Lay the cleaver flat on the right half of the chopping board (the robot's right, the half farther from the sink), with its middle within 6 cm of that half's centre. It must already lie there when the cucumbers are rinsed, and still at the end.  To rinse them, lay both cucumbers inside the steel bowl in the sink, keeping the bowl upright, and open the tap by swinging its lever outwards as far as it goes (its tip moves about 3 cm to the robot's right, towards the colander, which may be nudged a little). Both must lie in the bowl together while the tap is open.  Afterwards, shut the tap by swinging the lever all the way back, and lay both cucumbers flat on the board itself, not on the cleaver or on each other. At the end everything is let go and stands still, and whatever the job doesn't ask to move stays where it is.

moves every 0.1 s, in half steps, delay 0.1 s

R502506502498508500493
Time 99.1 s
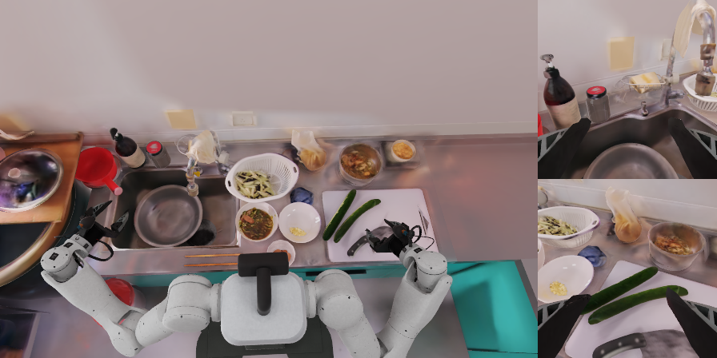C563 R598773350468560573592500540082e585773242 L367770368540527588591501458083e399775262

R507514505494516501493
R509526509490526501500e490492483
R511532511486536501500e497474468
R505532506486530501500
R502530502488522499500e523414448
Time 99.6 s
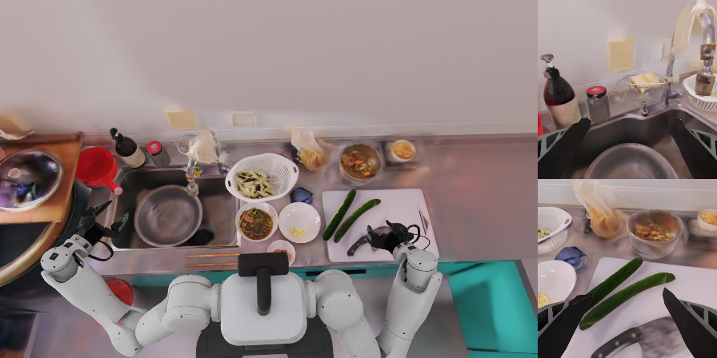C563 R602777353484565575598503518076e585769238 L367770368540527588591501458083e399775262

R506532499488522499500
R504534500486524499500
R502534502486526501500e531438489
R502534502486528501500e530454501
R502536502486530501500
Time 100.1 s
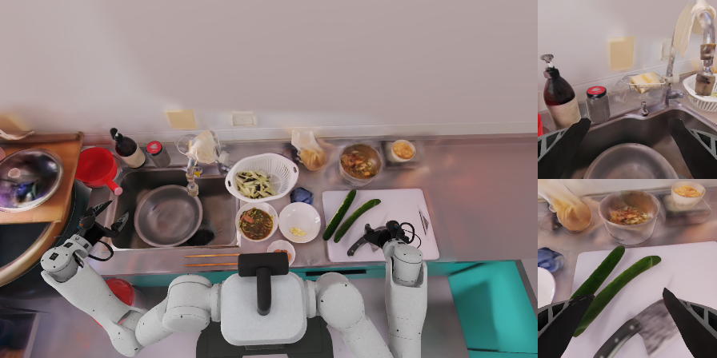C563 R604784354502572570600504493076e591753231 L367770368540527588591501458083e399775262

R500534504486530499500
R499538510490534501500e535494531
R497544510494540501500e546476536
R496562500490546501500
R492566501490552503500
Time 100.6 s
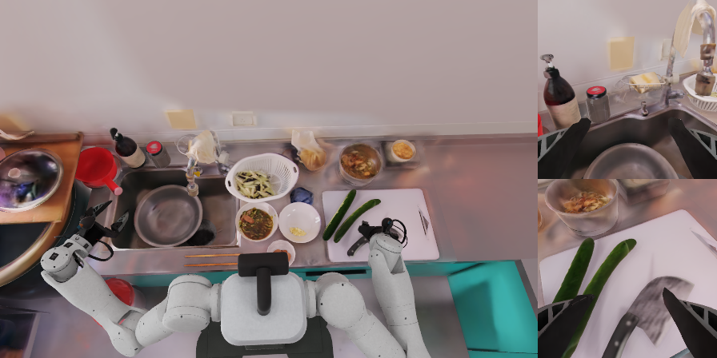C563 R607794355526577558590502457076e600751239 L367770368540527588591501458083e399775262

R488558503490544503500
R488550501492534503500
R494534501496524500500
R494522501496514500500e528474544
R498510500498506500500e521474526
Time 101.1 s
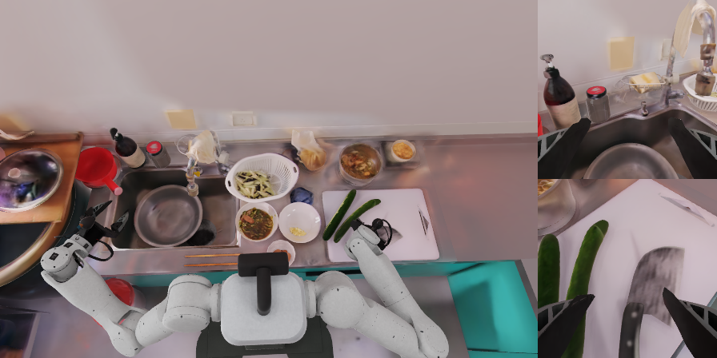C563 R605806356542581542570501429076e610750256 L367770368540527588591501458083e399775262

R502506498
hold
hold
hold
R497512494502504498480
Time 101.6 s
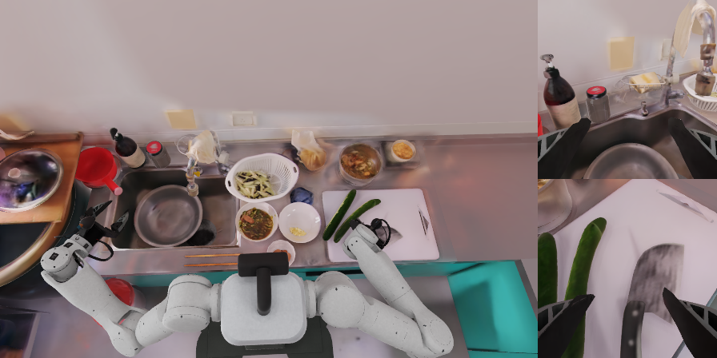C563 R605807356542581541570500428076e613747260 L367770368540527588591501458083e399775262

R495524488502510498480
R488552475502516496489
R485566471505522491500e526470564
R483570471500516496500e527466574
R490562481498508496500
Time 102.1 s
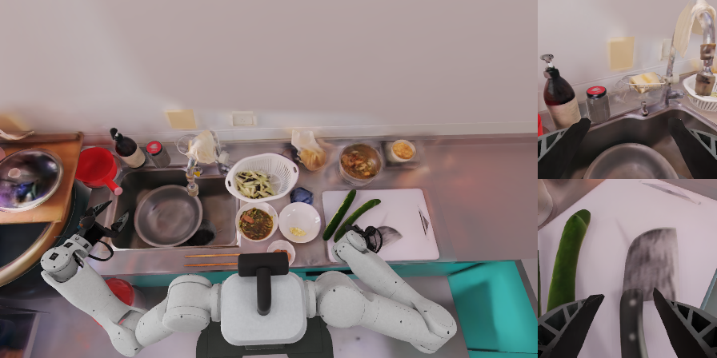C563 R603817352551577538559502419056e616745266 L367770368540527588591501458083e399775262

R497554490
R499552494
R502540498
R502528500e499512510
R498516500e499504506
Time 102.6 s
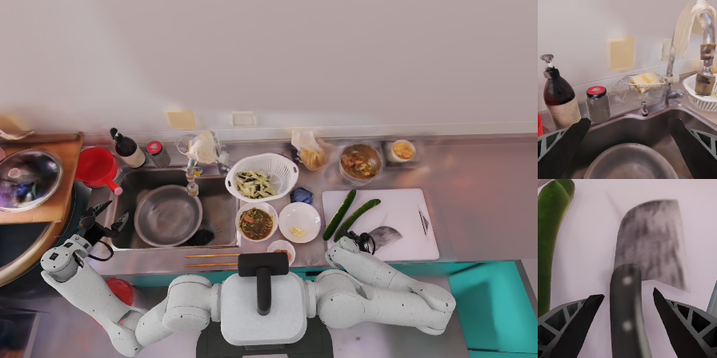C563 R602830350553577537557500418056e618742277 L367770368540527588591501458083e399775262

R500506500
hold
hold
hold
hold
R500500498500500500460
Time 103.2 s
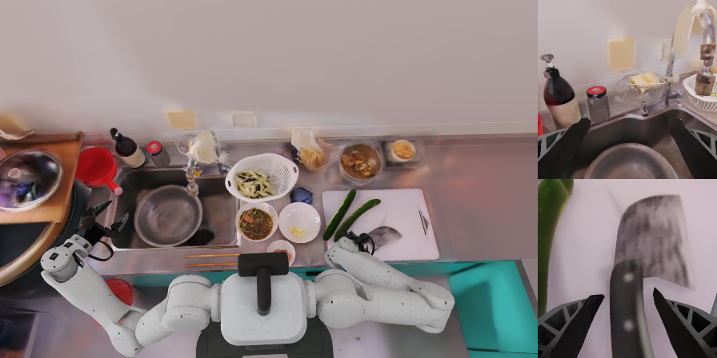C563 R602830350553577537557500418056e618743278 L367770368540527588591501458083e399775262

R500500498500500500460
R500500500500500500460
R498500500500500500464
R498500500500500500464
R500500500500500500464
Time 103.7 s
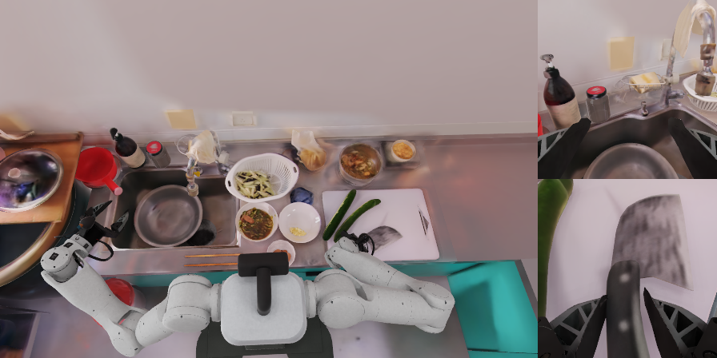C563 R602830350553576537557500418036e618742278 L367770368540527588591501458083e399775262

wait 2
R500492500
R500486500
R500460504
R503438508e502476474
R538438525502484500490
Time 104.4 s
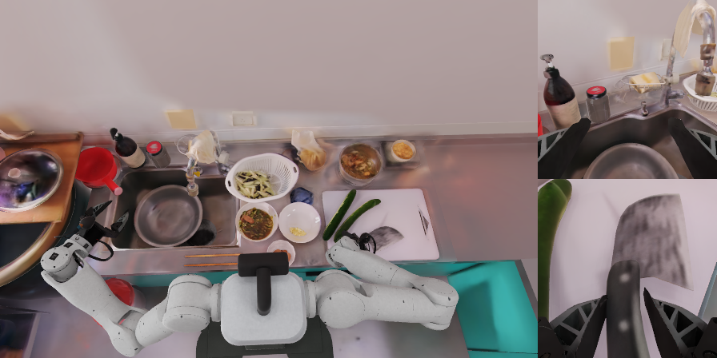C563 R602825349553577536556499417036e618738278 L367770368540527588591501458083e399775262

R578446535502476500490
R623464543504474498490
R638484555504466498490
R639494549502470496490
R629494544502472496490e495510492
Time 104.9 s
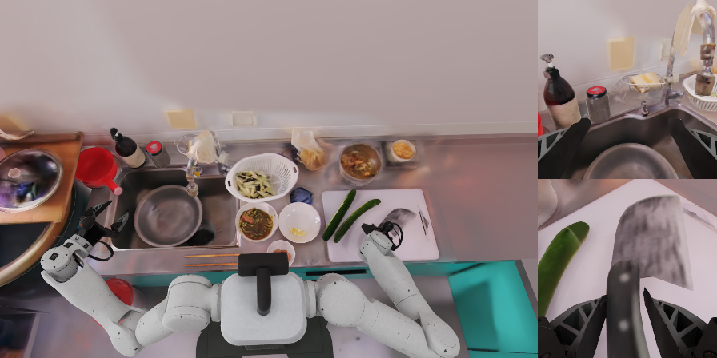C563 R627818362538577551580500439036e613742255 L367770368540527588591501458083e399775262

R596510535502478498490e499516506
R575524527502486500490
R540542516500492498490
R523550508
R504542504
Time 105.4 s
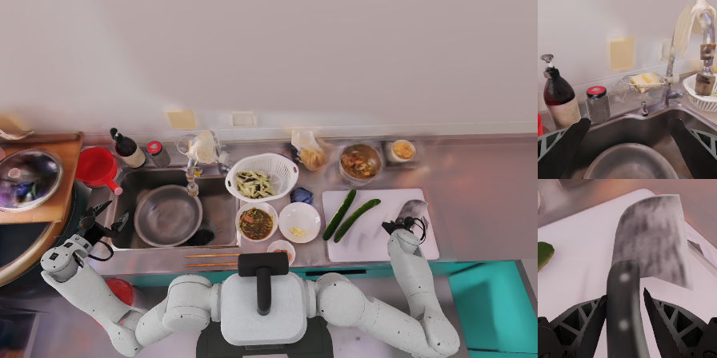C563 R642825367532577555587500450037e614742258 L367770368540527588591501458083e399775262

R502526504
R503508506
R502500504e498508498
R502496504e498508496
R500496504
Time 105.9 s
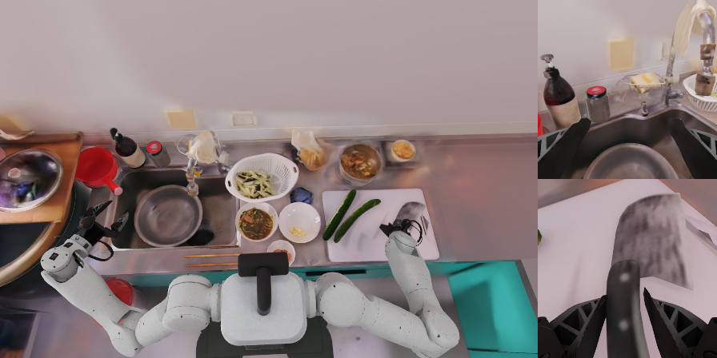C563 R642830367532577555587500450037e615743260 L367770368540527588591501458083e399775262

R502496504
R502496504
R502498504
R500498504
R500498502
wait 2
R500498502500500500532
R500498500500500500532
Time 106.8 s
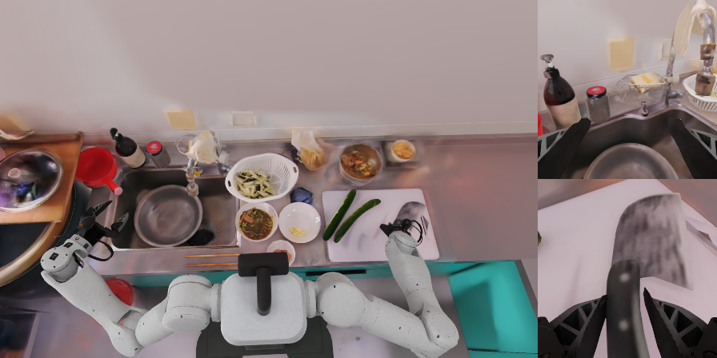C563 R642830367532577555587500450038e614743260 L367770368540527588591501458083e399775262

R500500500500500500527
R498504496500500502508
R500504496
R500504496
R500504496
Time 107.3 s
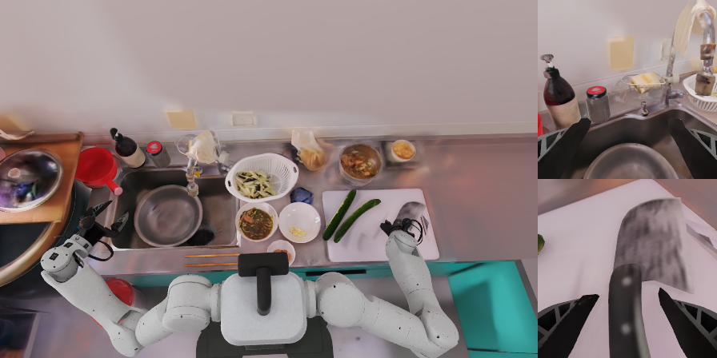C563 R642829368532576556587500450067e614743260 L367770368540527588591501458083e399775262

hold
hold
R500486500
R500472500
R492432505
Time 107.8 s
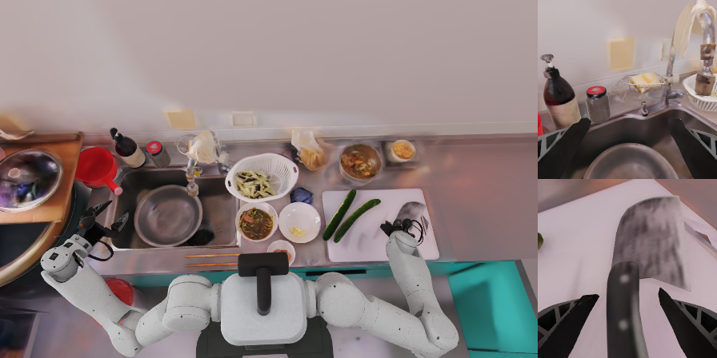C563 R642828367532577556587500450067e614743259 L367770368540527588591501458083e399775262

R484404503
R435414514504504500500
R389444518506506501500
R354472524509504505500e499524514
R351488520507506505500e507520535
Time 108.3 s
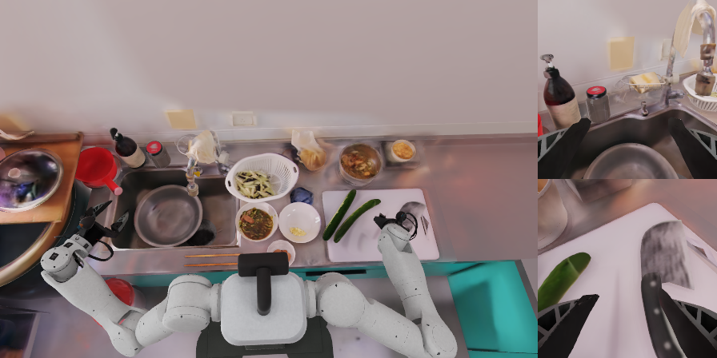C563 R624812369535575556584502445067e613744258 L367770368540527588591501458083e399775262

R357494519507502505500
R369492518504502504500
R395496512502502504500
R415496512502500502500
R446498507
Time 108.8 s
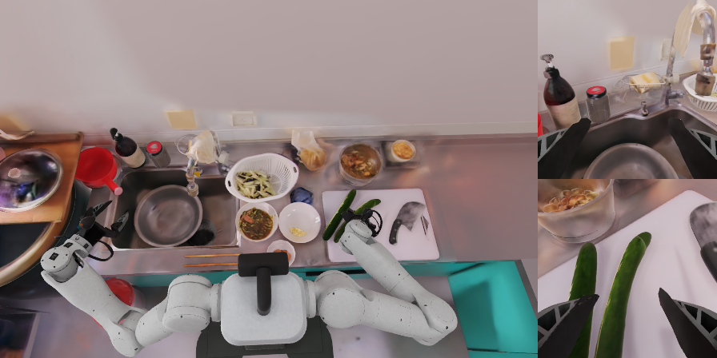C563 R595811373535574557580507441067e617743271 L367770368540527588591501458083e399775262

R468498505
R486500501
R494498501
hold
hold
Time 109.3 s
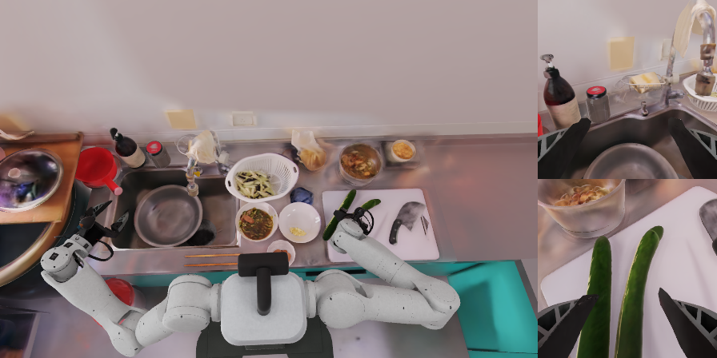C563 R591810373535574557581507442067e619737281 L367770368540527588591501458083e399775262

R498502500500502500481
R498504500500502500481
R502514502498506498489
R504522502496512498500
R510528503493514493500
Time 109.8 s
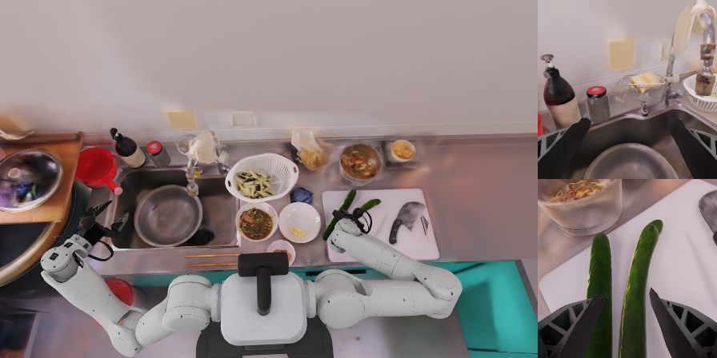C563 R591813374537575554577508436049e618729292 L367770368540527588591501458083e399775262

R508540501491516493500e464456612
R504550502492518497500
R505552508494516497500
R507550511496508496500
R509548511
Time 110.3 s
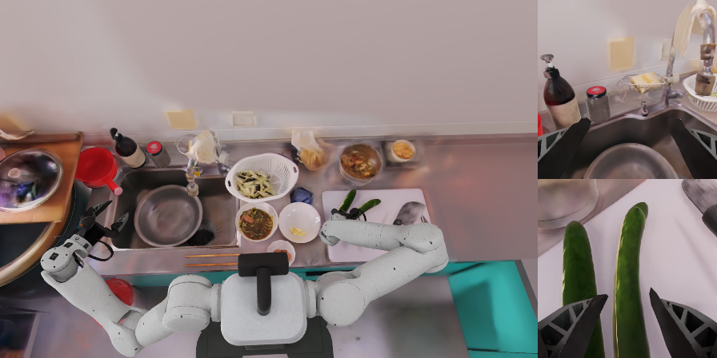C563 R593823374547577544568501426049e611718315 L367770368540527588591501458083e399775262

R511536507
R507524505
R503512506
R500504504
hold
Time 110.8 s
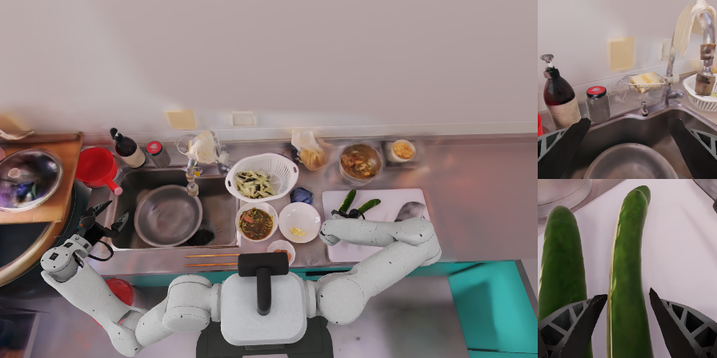C563 R595830376548577543567499426048e609721320 L367770368540527588591501458083e399775262

R496498502
hold
hold
hold
hold
hold
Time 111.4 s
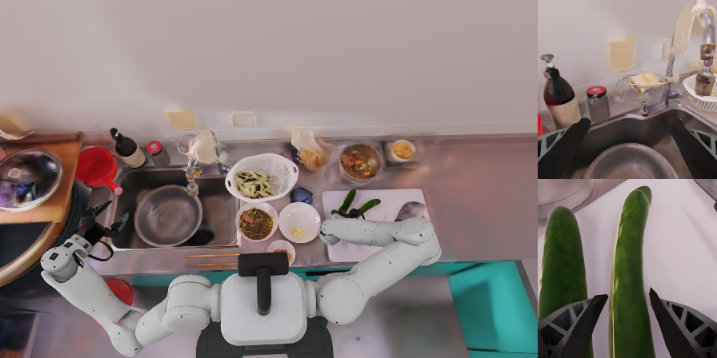C563 R595830376548576543567500426048e609721320 L367770368540527588591501458083e399775262

R500500500500500500460 L500500500500500500487
R500500500500500500460 L500500500500500500487
R500500500500500502465 L500500500500500500493
R500500500500500500466
R500500500500500500466
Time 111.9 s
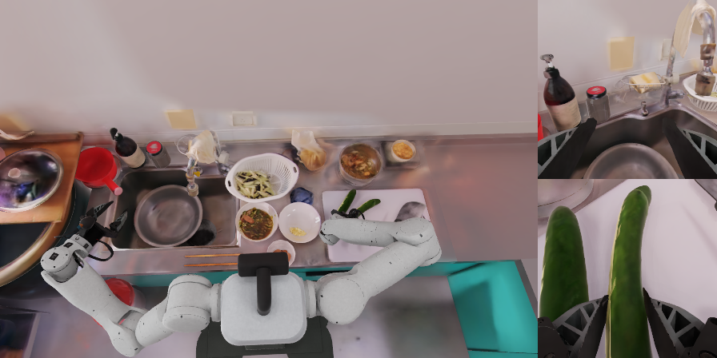C563 R595830376547577543567500426034e609721320 L367770368540527588591501458071e399775262

R500500500500500500466
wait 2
L510498499502502498500
L518498498504504498500
R502486500502500498490 L542494496507512493500e504496478
R502472500 L564492496511516491500e505496471
R500438502507500493490 L586500492513522489500
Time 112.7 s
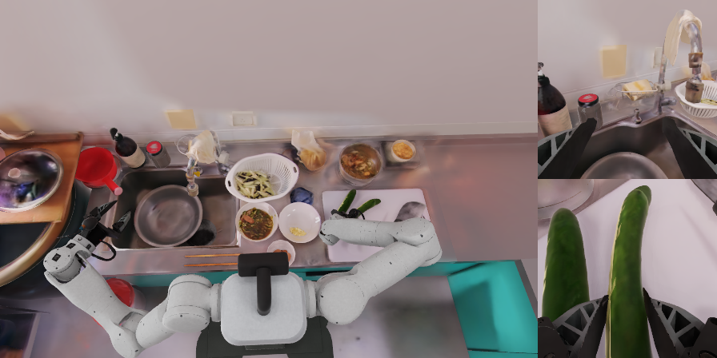C563 R595828376548576543567500426034e609719319 L374768367547520586588500452071e401776260

R498408504511500489490e506460477 L604496490519526484500
R476392520517488488490 L610490490520528482500e524516482
R461384534523478488490 L614486491520528482500e518508478
R440400546531458489490 L615496489517528484500
R423416557535442489490 L616494491520530482500
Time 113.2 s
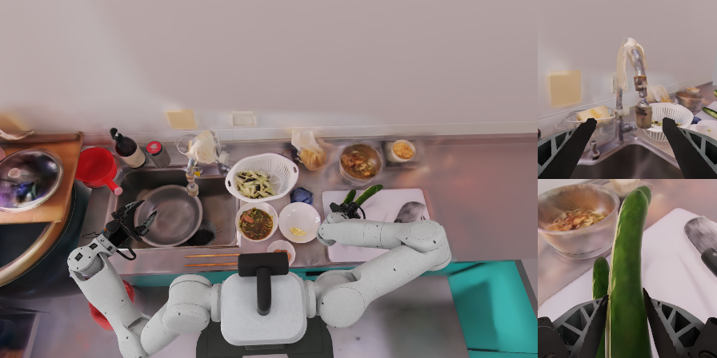C563 R589804381548563560576504435034e610712314 L399766365566499575575498434071e406779256

R417432556533438489490 L614488495519524484500e521514492
R413434560535436487490e506494481 L615486501515516487500e520506480
R413436560535438487490e508500483 L617496501507512491500
R415438560535440489490 L617496503505508491500
R412440550535440489490 L617492505507506491500
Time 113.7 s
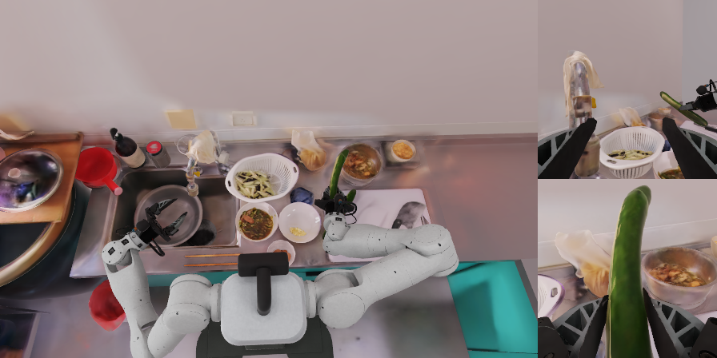C563 R565785397506534594599507491034e611708310 L428763365576482562563500423071e413783254

R407446537533440489490 L617492507507508489500
R392456508524446498490e507516493 L614490511505508489500e532516501
R382464487514452505490e511526493 L612486518505506489500e529518509
R377464469513454509490 L602488521482510482500
R372466460513454507490 L591488524459514472500
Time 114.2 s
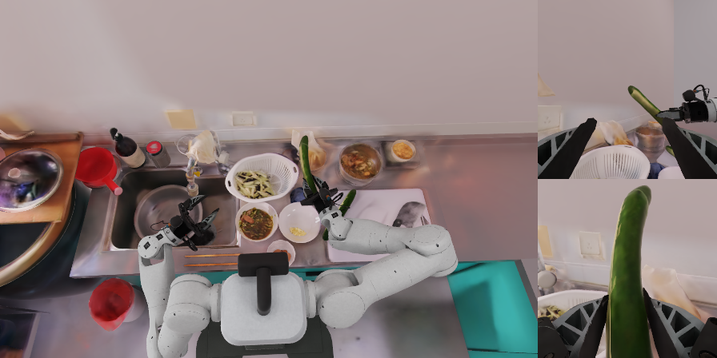C563 R537773400459512590591502541034e611710311 L456762369577474559559494420071e422788254

R371474454511454507490e489516529 L581484525455514470500
R369472454511454507490e487522533 L577484527455514472500
R386474460509460507490 L567482528462512475500
R392476462509460507490 L559480527468510477500
R413482470509468505490 L553480527483506486500
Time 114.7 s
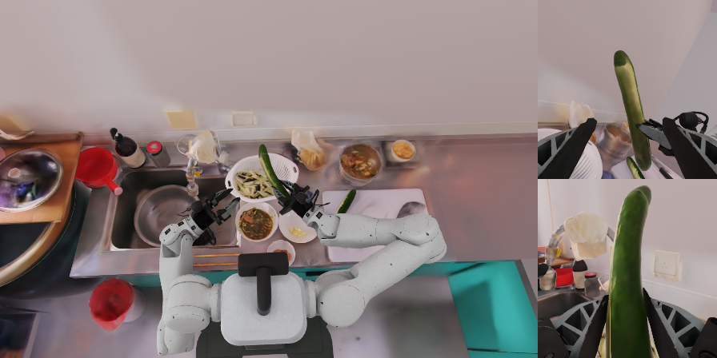C563 R505766389426501567567502574034e607712320 L474761377578480560544449426071e427792260

R432486478506476503490e486520525 L551480527497504494500
R455488486504484502490e499524510 L551482529
R475490492502492504490 L549486534
R488494497 L543486532
R494496499 L539486529
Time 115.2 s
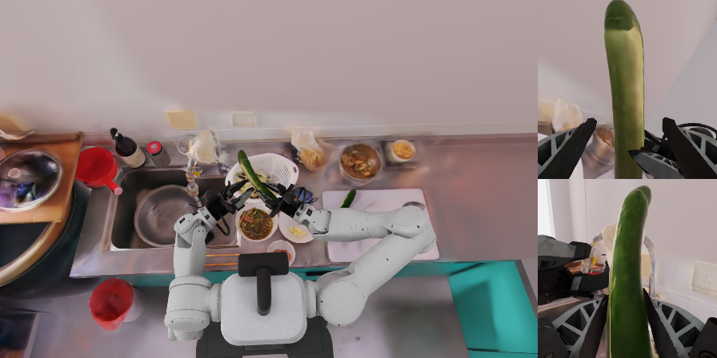C563 R492764384416497555555501584034e603714326 L487757384578479559540443428071e433796269

R498496500 L526490520
L517494512
L509500507
L504500502
hold
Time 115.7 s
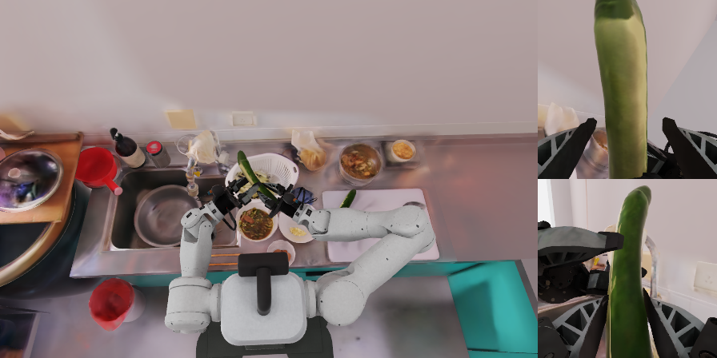C563 R491764384416497554554501584034e603714327 L492755388578479559539444427071e436797275

hold
hold
L500502502498500500460
L500502502500500500460
L498500502500498500460
L498502502500500500462
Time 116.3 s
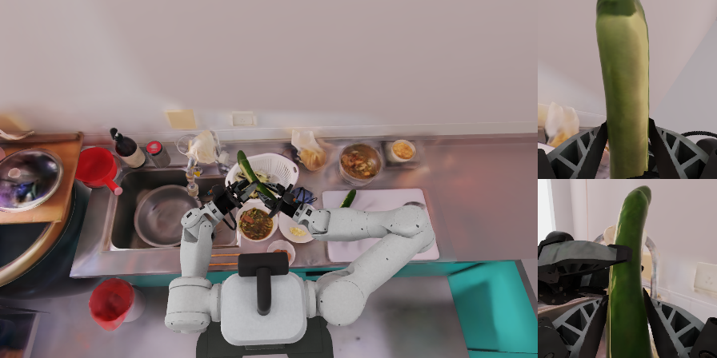C563 R491763384416497554554501584034e603714327 L492755388578479559540443428035e436797275

L500500500500500500470
L500500500500500500470
R500500500500500500540 L500500500500500500470
R500500500500500500540
R500502500500500498534
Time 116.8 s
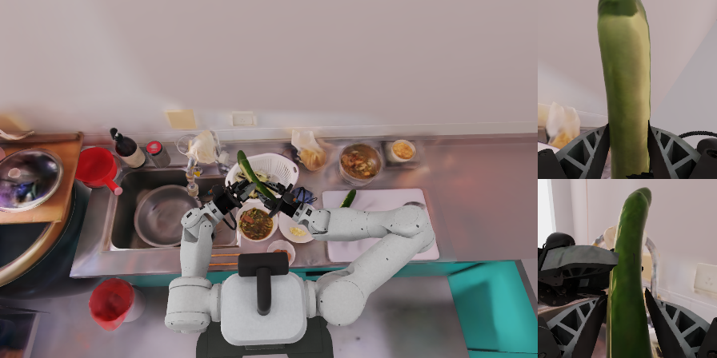C563 R491763384416496554554500584049e603714327 L492756388578479559540443428031e436797275

R500504500500500498514
hold
hold
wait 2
R514502495
R527502491
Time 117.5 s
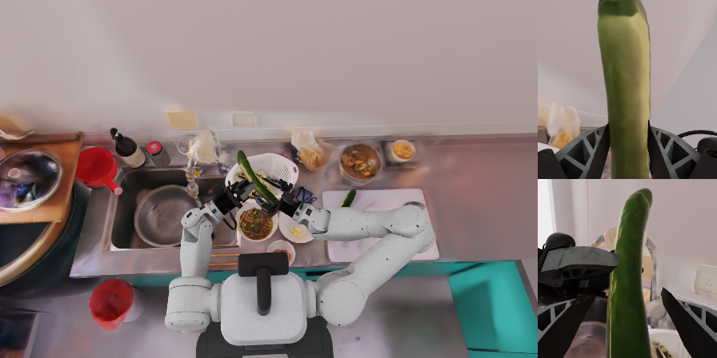C563 R491763384416497554554500584073e604715325 L492756388578479559540443428031e436797274

R561504490 L487502493506498501490
R587506490 L475504486512496503490
R612518522491528495500e565542379 L441516469525492510490
R625528553483552488500e556556370 L415522454536490515490
R622524559481554490500 L392536442542486520490
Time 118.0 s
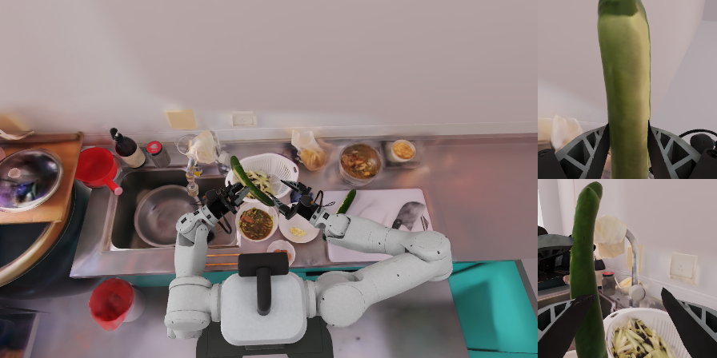C563 R512768385423503564564501577073e615719307 L484755383577472558544457421031e432795269

R616522561483552490500 L379538435548484522490
R617526565483554488500 L372550442544484522490
R614528564481554488500 L373556450540486520490
R612538542477554490500 L372566466516494517490
R611546522475556492500 L373574478493500515490
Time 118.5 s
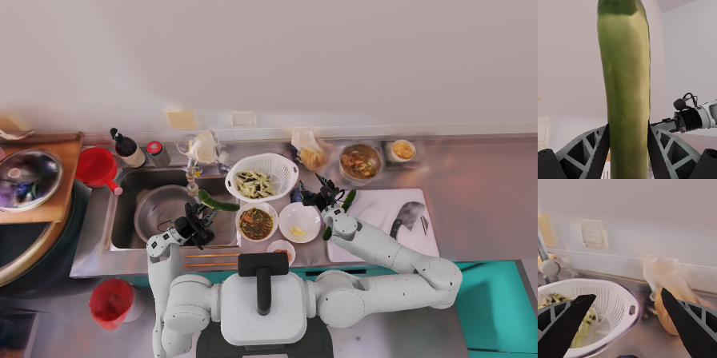C563 R547778402470528591595502530073e619727292 L451767366577463552556500417031e421789258

R593558481464554505500 L374578486490502517490
R574566449456550518500 L374580490489502515490e417458520
R566568428454550524500 L374578504488500519490e409450537
R563568422456550522500 L379584511483504528490
R555564425460546520500 L380580531479504538490
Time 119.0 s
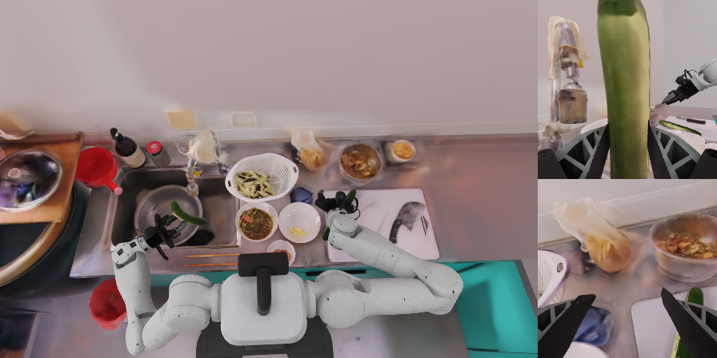C563 R567796391505560580597515483073e620730288 L423786363583480552553500415031e405780263

R552558433463542517500 L384578545474504549490
R543546448471534515500 L398566544476504546490
R536536460479528512500 L410554543482502540490
R526522475487520507500 L422552545483502538490
R517514486492512505500 L428548551483502538490
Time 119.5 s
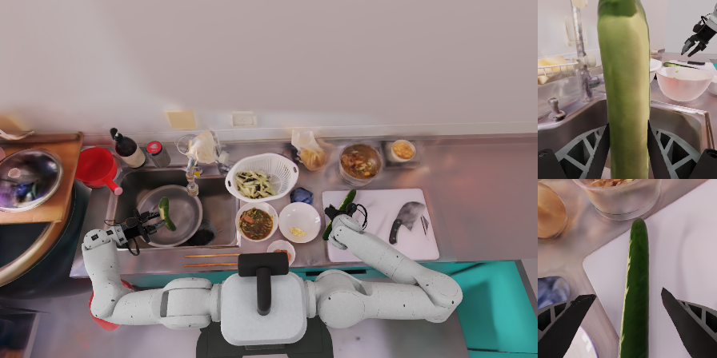C563 R579810375518582555583517447073e619734284 L397809372584525548549501413031e386758283

R508504495496504502500 L443546558491502553490
L454546563499502570490
L468546561501502574490
L477554554497504577490
L487558551497504577490
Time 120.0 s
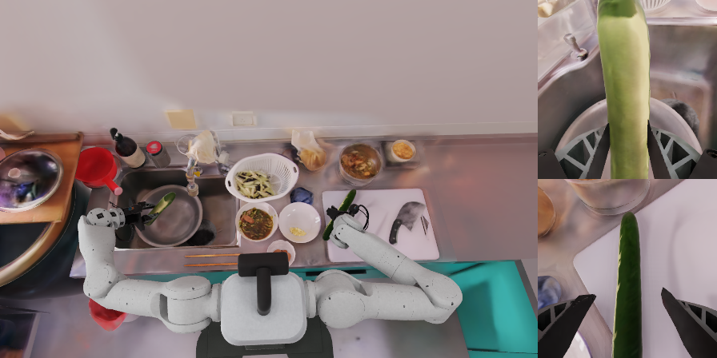C563 R580811374518583553582517446073e619735283 L385823385558568545543520412031e383750292

L493558553499504574490
L502562542496506569490
L514566539496506563490
L521556530497506551490
L524548522498506538490
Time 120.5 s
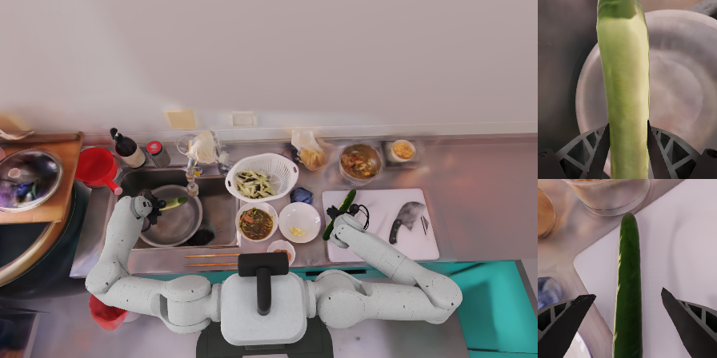C563 R580810374518583553582517446073e619735283 L381841394506592539522537410031e384750295

L516530517498504526490
L513518513499502514490
L505504512503500508490
L503498508
L500496504
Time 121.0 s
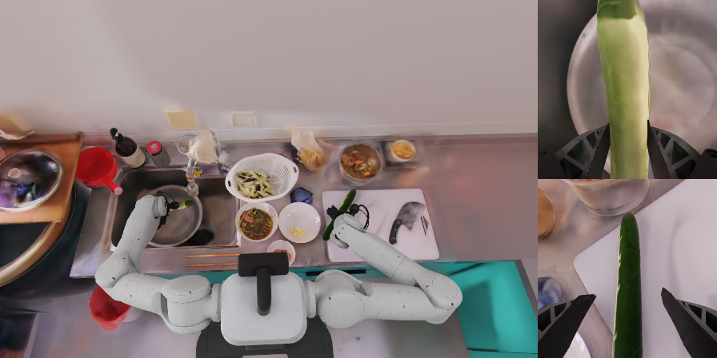C563 R580810374518583553582517445073e619735283 L384848396490592537514539409031e387755299

L500496502
L498496504
L498496504
hold
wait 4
R498508502498500500487 L502510504496500498490
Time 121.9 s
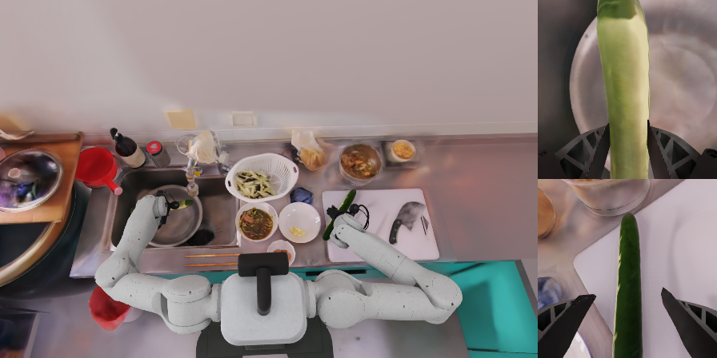C563 R580810374518583553582517445073e619734284 L384848397490592538513539409031e387755300

R498514502498500498487 L503520508492500499490
R496530504491500495492 L508536517486500497490
R493546507487500493500 L512548521480500496490
R501552510487498489500 L512546521486500497490
R501558506487496491500 L510538519492500499490
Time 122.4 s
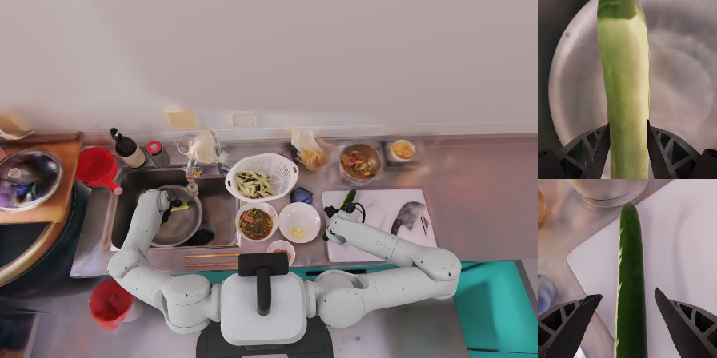C563 R579817376521585548582512444060e617721299 L385856399492596527514528405031e393760308

R503556510493498495500 L503536508
R505554510 L502536504
R505540506 L502530500
R502528504 L502524500
R500514502 L500514498
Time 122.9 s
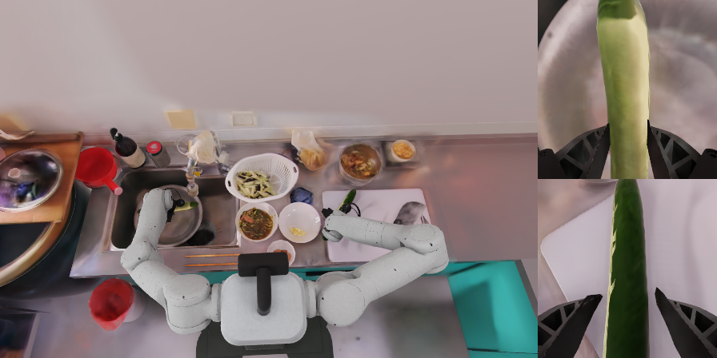C563 R580829378523586545582507444060e612718314 L386864401492596525514526404031e400764314

R500504500 L500506498
hold
hold
R498500500500500500460 L498502498500500500540
R498500500500500500460 L498502498500500500540
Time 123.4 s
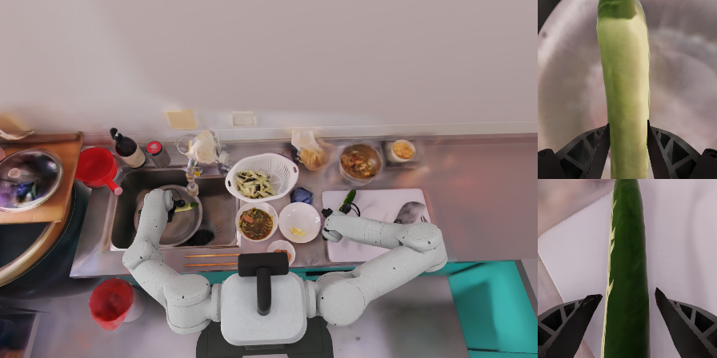C563 R580830378523586545582507444053e611718315 L386865401492596525514526404033e400764315

R498500500500498500460 L500502498500500500534
R500500500500498500462 L500502498500500500514
R500500500500500500462
R500500500500500500462
hold
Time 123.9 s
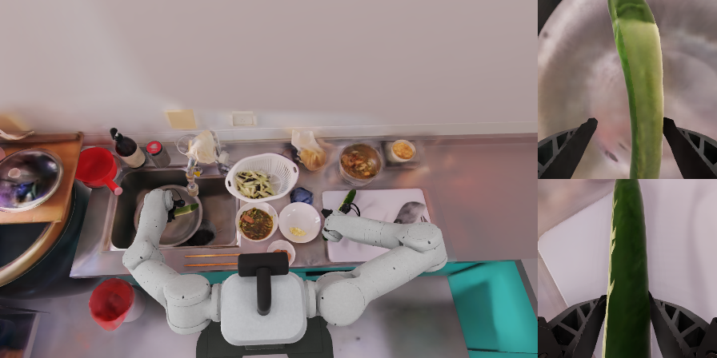C563 R580830378523586545583507444038e611718315 L386865401492596525514526404069e400764315

hold
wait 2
L498484500
L498470500
R500488500502498498490 L494430501
R500474500504496496490 L492398499
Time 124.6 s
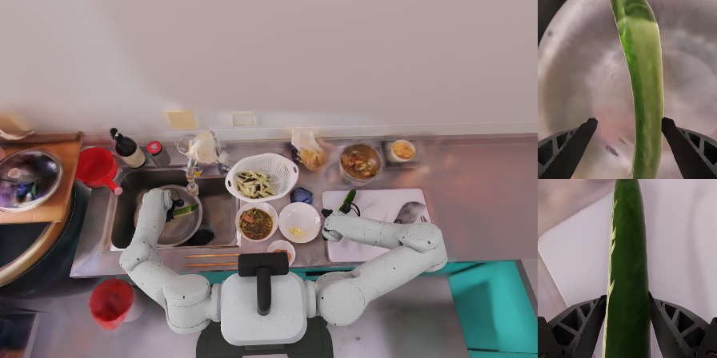C563 R580829378523586545583507444038e612718314 L386861400492597524514525404069e397762312

R498438502505490491490 L485384489514498475500
R498410504507484487490 L486384479528494451500
R482384524519476486490 L471398452525490441500
R467374537527470487490 L484414441520492434500
R447384555537458490490 L492428436511494429500
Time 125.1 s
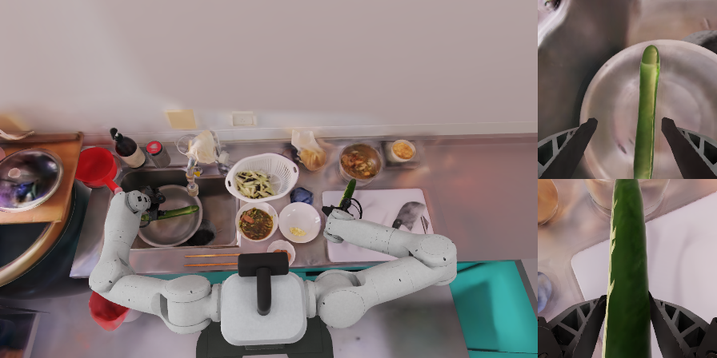C563 R578810381524579556591501458038e615716304 L386833395527587541528533410069e385752297

R434398570548450494490 L496438434503494427500
R428410571548448498490e518570438 L507440441501494426500
R426414573546450498490e510554461 L515442446503496423500
R417420562546450498490 L522450456504498433500
R410424549546448496490 L527456465505496441500
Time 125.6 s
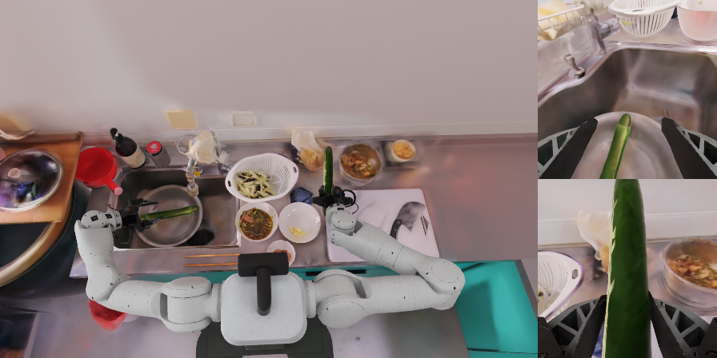C563 R557782400489544589599503511038e619724293 L390813379577544545547508412069e383752289

R395446514530450503490 L556440459515496446500
R382456489517452506490 L583430440520498452500
R376464467511454507490 L602428430520498452500
R372466458513454507490 L612434431520500452500
R371470454511454507490 L619436445516500456500
